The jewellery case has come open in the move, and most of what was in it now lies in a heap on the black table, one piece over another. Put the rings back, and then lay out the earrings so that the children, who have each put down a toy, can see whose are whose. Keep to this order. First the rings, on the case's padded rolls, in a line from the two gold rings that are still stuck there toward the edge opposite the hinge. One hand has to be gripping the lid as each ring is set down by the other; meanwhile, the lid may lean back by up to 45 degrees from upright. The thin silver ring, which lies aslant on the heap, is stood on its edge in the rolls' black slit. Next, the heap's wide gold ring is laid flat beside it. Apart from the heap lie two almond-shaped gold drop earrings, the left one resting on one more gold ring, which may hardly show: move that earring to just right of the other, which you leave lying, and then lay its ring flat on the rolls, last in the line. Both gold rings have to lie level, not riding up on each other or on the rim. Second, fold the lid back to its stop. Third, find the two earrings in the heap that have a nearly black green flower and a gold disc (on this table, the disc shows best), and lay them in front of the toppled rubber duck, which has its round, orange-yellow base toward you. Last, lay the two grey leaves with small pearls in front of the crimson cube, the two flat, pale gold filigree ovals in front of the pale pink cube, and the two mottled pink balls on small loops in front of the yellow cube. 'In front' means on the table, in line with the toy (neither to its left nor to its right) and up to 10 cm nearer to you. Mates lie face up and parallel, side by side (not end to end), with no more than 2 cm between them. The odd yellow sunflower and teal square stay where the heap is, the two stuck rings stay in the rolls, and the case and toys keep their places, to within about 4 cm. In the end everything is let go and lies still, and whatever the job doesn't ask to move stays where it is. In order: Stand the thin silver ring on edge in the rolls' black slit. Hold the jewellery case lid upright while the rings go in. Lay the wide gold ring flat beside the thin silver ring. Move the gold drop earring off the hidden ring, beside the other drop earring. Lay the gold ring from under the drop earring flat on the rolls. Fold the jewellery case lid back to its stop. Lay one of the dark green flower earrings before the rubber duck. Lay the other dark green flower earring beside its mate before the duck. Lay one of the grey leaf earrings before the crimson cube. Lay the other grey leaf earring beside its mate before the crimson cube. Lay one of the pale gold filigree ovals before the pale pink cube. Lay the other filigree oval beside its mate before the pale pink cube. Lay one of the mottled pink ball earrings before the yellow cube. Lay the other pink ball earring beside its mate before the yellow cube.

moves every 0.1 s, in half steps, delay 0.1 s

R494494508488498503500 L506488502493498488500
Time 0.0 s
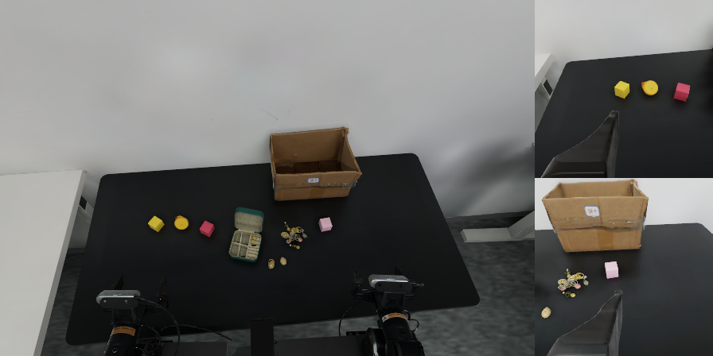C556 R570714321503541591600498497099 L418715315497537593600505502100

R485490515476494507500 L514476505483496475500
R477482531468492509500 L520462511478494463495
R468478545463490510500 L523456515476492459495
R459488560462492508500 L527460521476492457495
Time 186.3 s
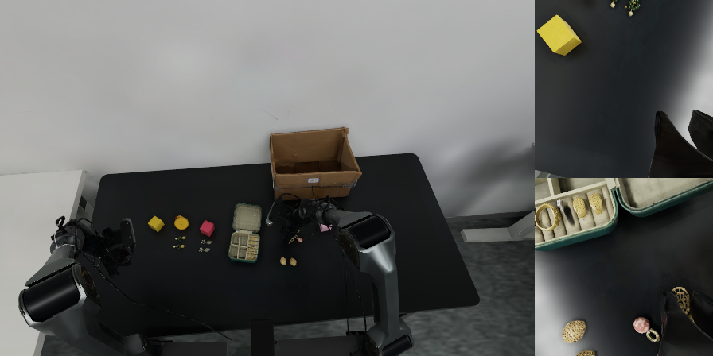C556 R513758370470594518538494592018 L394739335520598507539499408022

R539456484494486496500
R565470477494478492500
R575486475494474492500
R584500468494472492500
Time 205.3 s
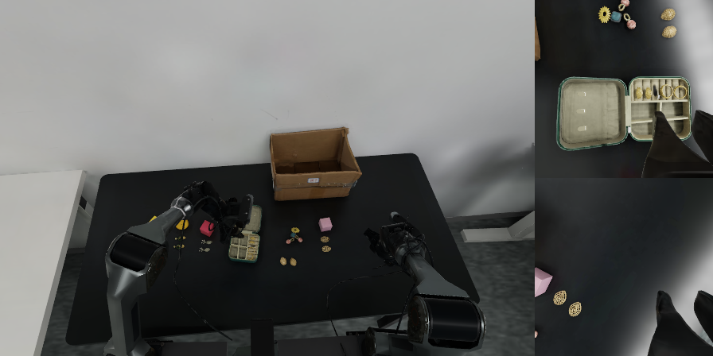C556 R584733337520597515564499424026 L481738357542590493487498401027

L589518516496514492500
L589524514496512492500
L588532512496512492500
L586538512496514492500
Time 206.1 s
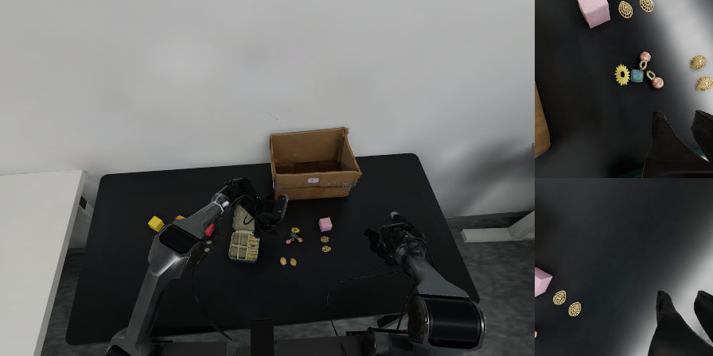C556 R584733337520597515565499424026 L506748364548587486473499404027

L548526502500510494500
L540520500500508494500
L538516498500506494500
L536516496500506496500
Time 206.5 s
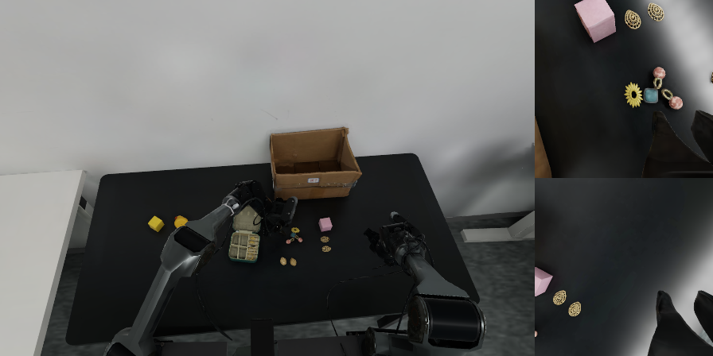C556 R584733337520597515565499424026 L515754366550585484468500405027

L530512493500506496500
L526510491
L522508491
L523508489
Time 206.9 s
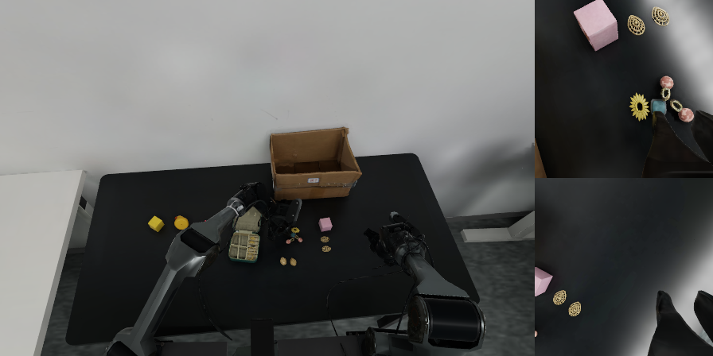C556 R584733337520597515565499424026 L518757366551585483466501406027

L523508489
L525508489
L522506493
L518504495
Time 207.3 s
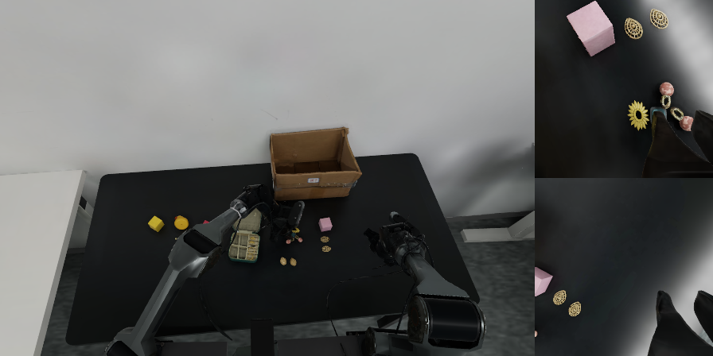C556 R584733337520597515565499424026 L520758364550585482465501406027

L514500497
L510500498
L510498498
L510498498
L510498498
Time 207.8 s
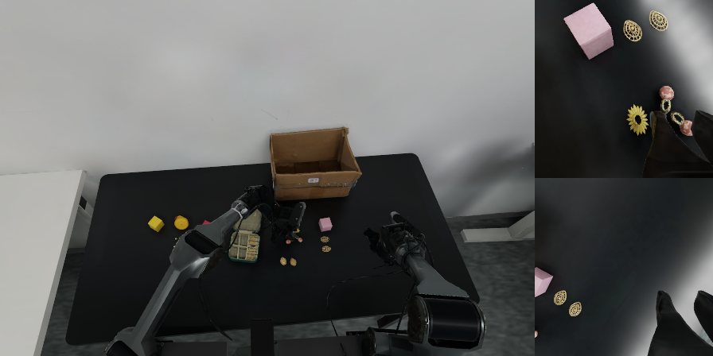C556 R584732337520597516565499424026 L521759364550585482465501406027

L506500500
hold
hold
hold
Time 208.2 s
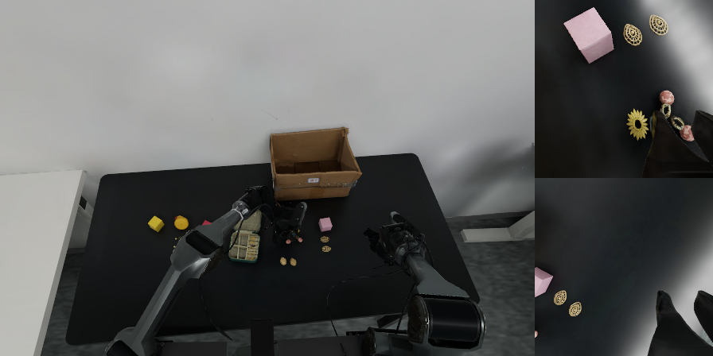C556 R584732337520597516565499424026 L522759363551584482465501406027

hold
L510508496504498498500
L518514493508498496500
L523518489508498496500
L518508491508502496500
L514502495506502498500
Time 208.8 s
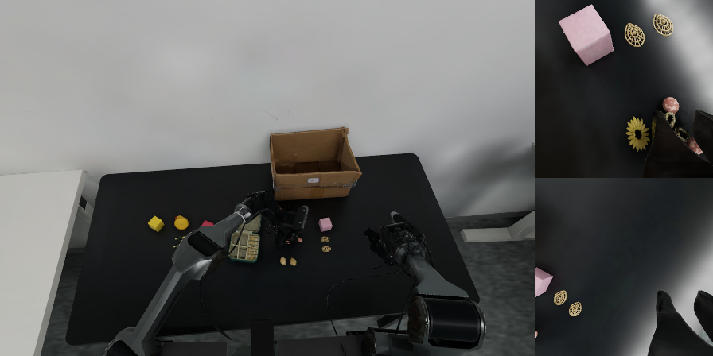C556 R584732337520597516565499424026 L525762362552584485467503406027

L510502498
L508506498
L510510498
L508510498
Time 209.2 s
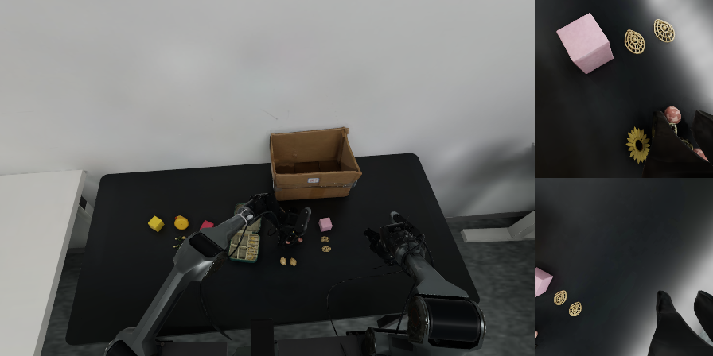C556 R584732337520597516565499424026 L527763362553584486467505406027

L506508498
L504506500
L504504502
hold
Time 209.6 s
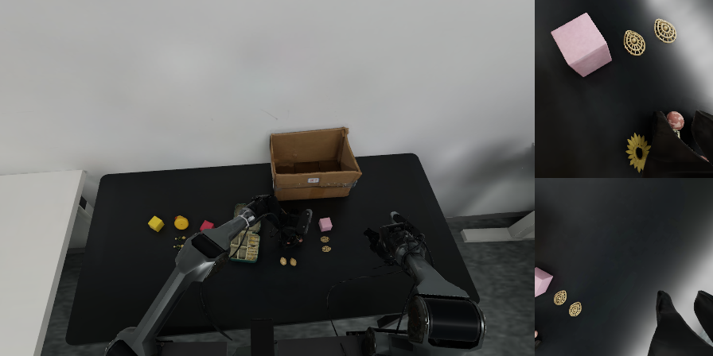C556 R584732337520597516565499424026 L528764361553584486466505406027

L500502500502500500495
L500502500502500500495
L498502500502500500494
L498500498500502500494
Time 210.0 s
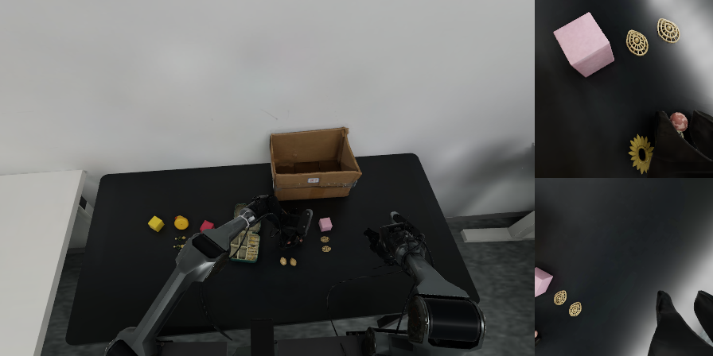C556 R584732337520597516565499424026 L528764362553584487467506406023

L498500498500502500494
L498498498500500500494
L498498498500500500494
L500500500500500500494
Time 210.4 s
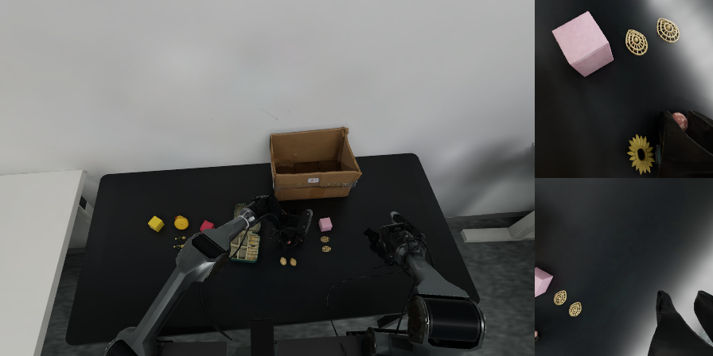C556 R584732337520597516565499424026 L528765361553584486467505406015

L500498500502500500495
L500498500502500500495
L500500500500500500495
L500500500500502500507
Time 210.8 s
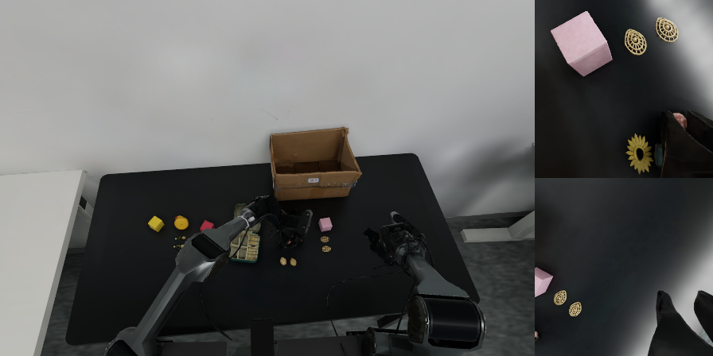C556 R584732337520597516565499424026 L528765361553584487467506406013

hold
hold
hold
hold
hold
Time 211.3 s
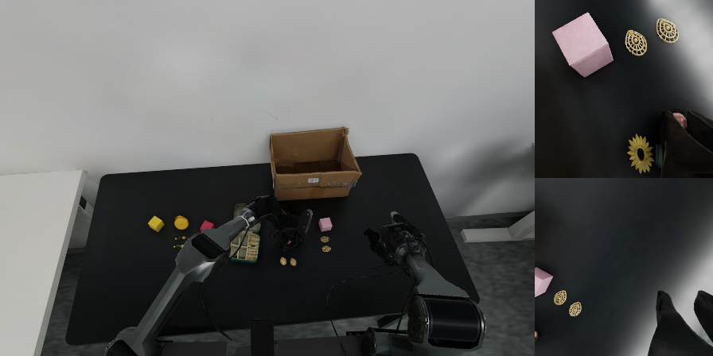C556 R584732338520597516565499424026 L528764361553584487467506406013

hold
hold
hold
hold
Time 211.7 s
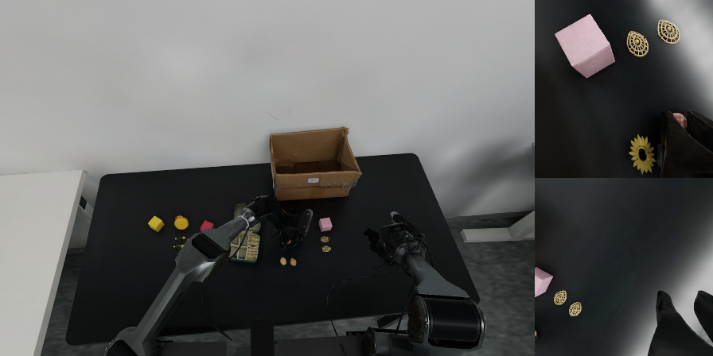C556 R584732338520597516565499424026 L528764362553584487467507406013

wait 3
L500488500
L500478500
L494456500
L488434501498498500500
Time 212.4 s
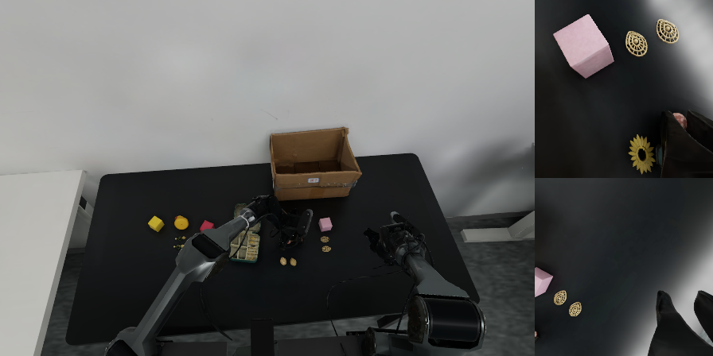C556 R584732338520597516565499424026 L528764361553584487466507406013

L460436502496492500500
L434454499492486500500
L414472502490484502500
L412480506494482500500
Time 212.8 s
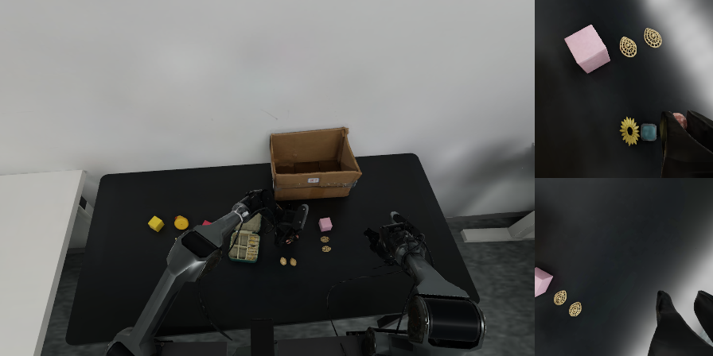C556 R584732338520597516565499424026 L521755360552584485468503405013

L414480508496480498500
L416480506498480498500
L444484507500486498500
L442486507500486498500
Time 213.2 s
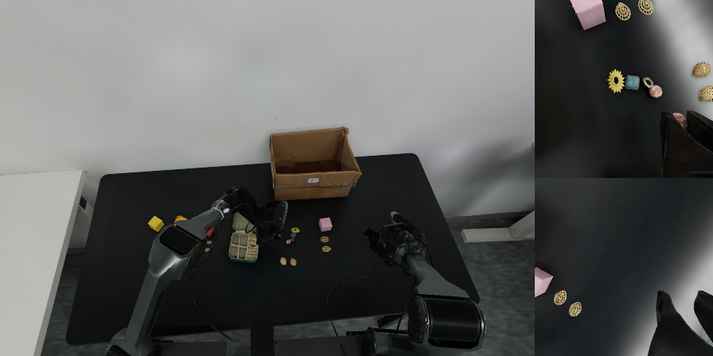C556 R584732338520597516565499424026 L507753361553584487477500403013

L432486505498484498500
L420488500496484498500
L440490505498486498500
L440490505498486498500
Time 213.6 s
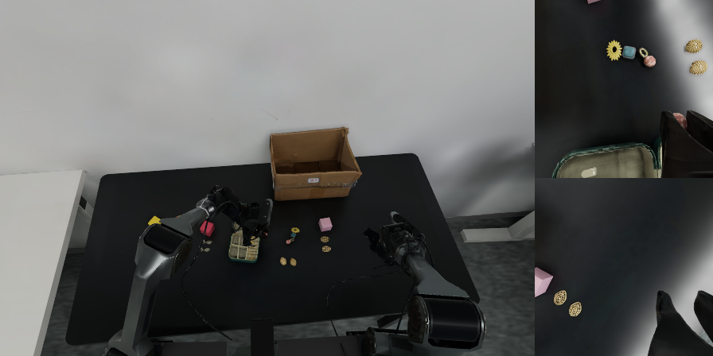C556 R584732338520597516565499424026 L498752361554584489483498401013

L432492503498484498500
L418494500496484500500
L438494505498486500500
L438494505498486500500
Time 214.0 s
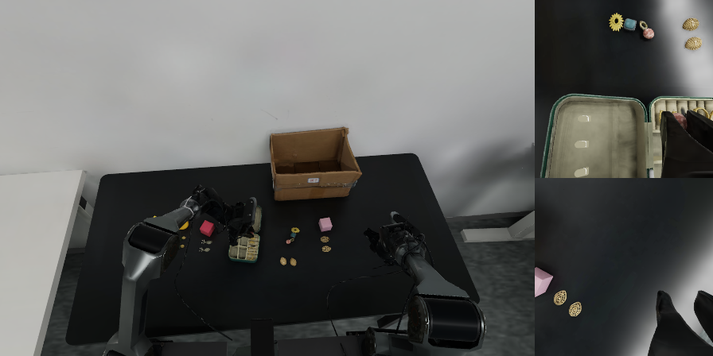C556 R584732338520597516565499424026 L485751361555583492492496400013

L432494501498484498500
L418494498496482498500
L438496501498486498500
L438494501498486498500
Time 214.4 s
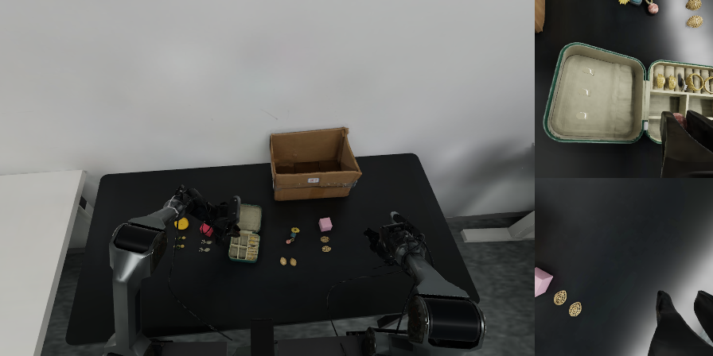C556 R584732338520597516565499424026 L473751362556583495499494400013

L432494499496484498500
L420494496494482498500
L440494497494486498500
L440494493494488498500
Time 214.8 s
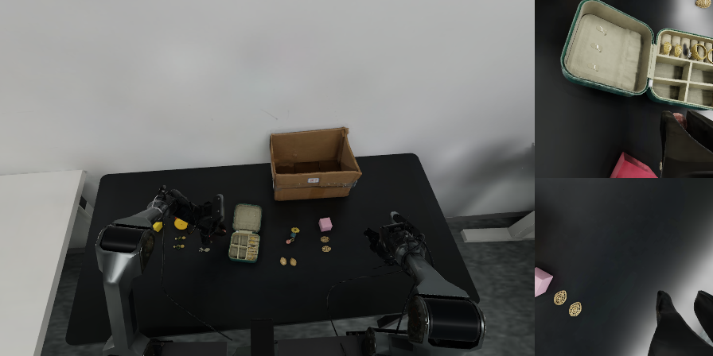C556 R584732338520597516565499424026 L463751363556583498507493400013

L434494491494488498500
L420496488492486500500
L438496489494490500500
L438496489494490500500
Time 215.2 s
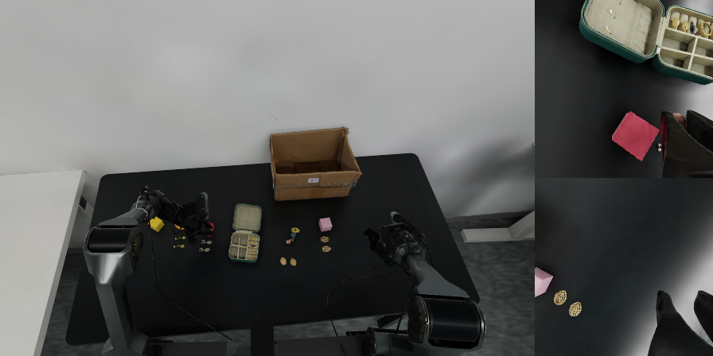C556 R584732338520597516565499424026 L450750364557582501516490402013

L433496487494488498500
L421498486492486498500
L441498487494490498500
L441500487494490500500
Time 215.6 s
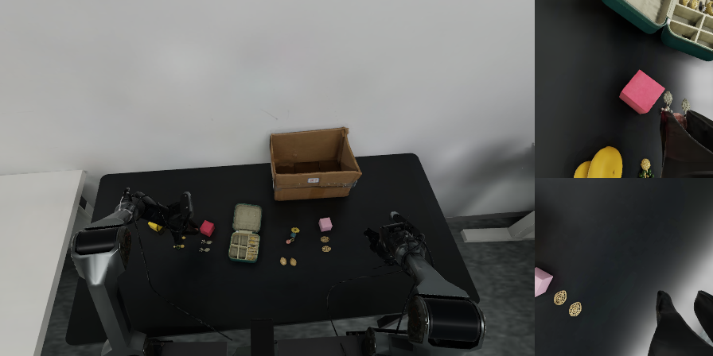C556 R584732338520597516565499424026 L439750364557582504524488404013

L434504489494490500500
L422508488492486498500
L440508491494490498500
L440514491494490498500
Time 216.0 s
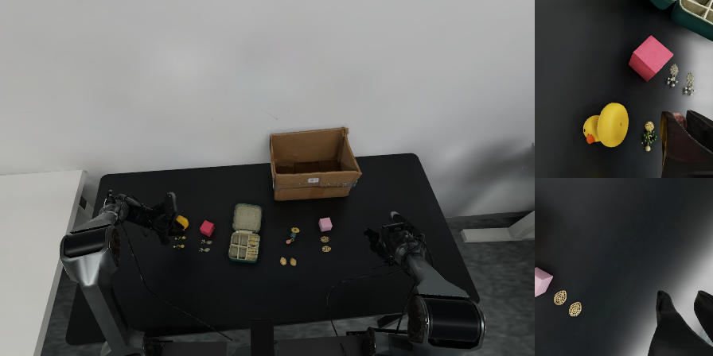C556 R584732338520597516565499424026 L428751363556582506531486406013

L436518493494490498500
L424522493492486498500
L442516493494490498500
L446516492494492498500
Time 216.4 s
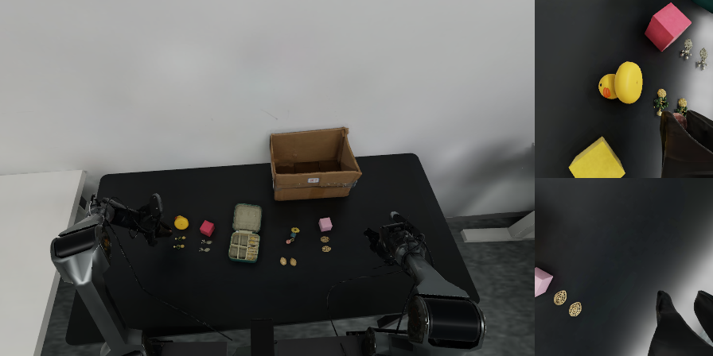C556 R584732338520597516565499424026 L416753363556582509538484409013

L450518492494492498500
L450520492494492498500
L458518492494494498500
L472520493496496498500
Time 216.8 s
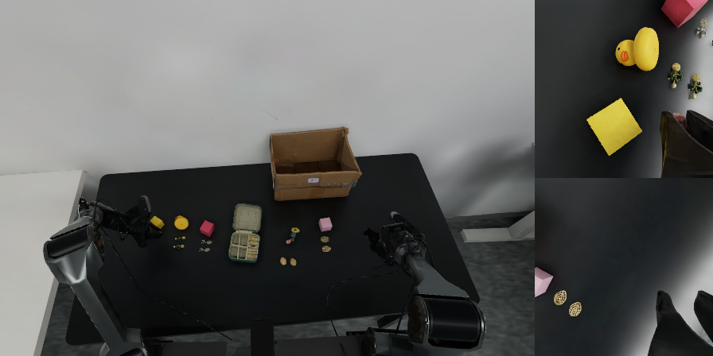C556 R584732338520597516565499424026 L408756363556582510543482411013

L482522493
L488524491
L492518494
L494516496
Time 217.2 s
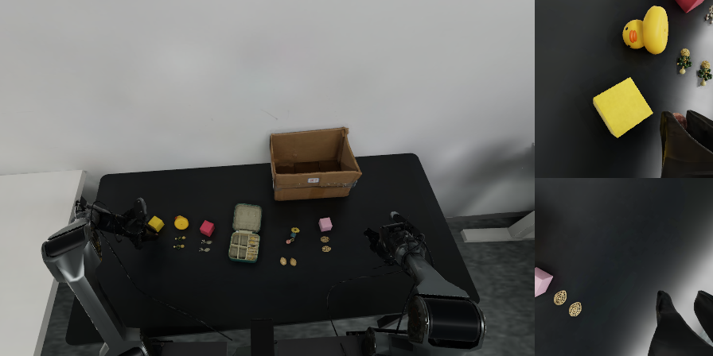C556 R584732338520597516565499424026 L405760362556582510543481412013

L496518498
L496520500
L496522500
L496516500
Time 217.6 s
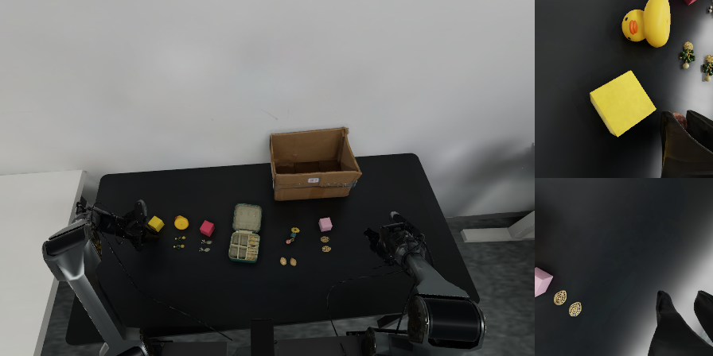C556 R584732338520597516565499424026 L405762362557582509542480412013

L498510500
L498506502
L498504500500496500514
L498504500500496500507
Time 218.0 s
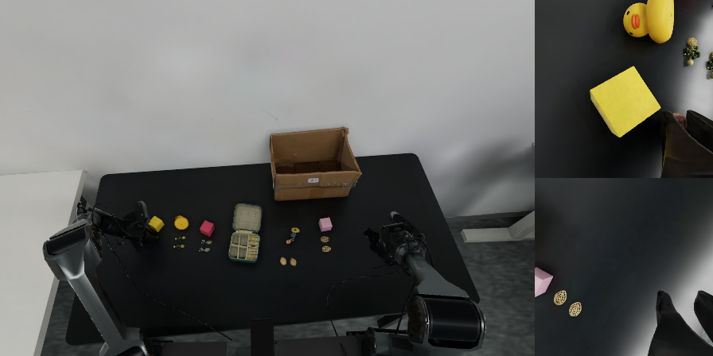C556 R584732338520597516565499424026 L405763362557582509542480411013

hold
hold
L502502496
L502502496
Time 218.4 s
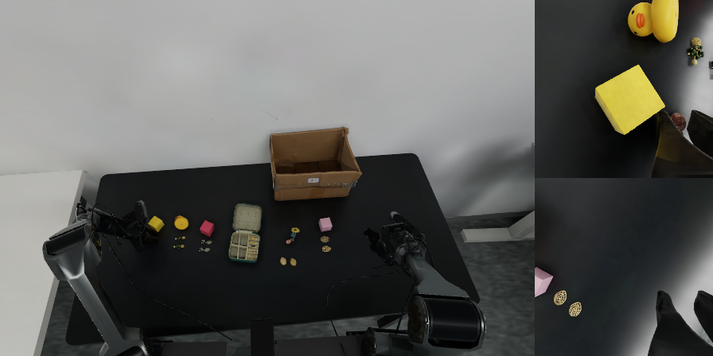C556 R584732338520597516565499424026 L404764363556582510544481412020

L502502496
hold
hold
hold
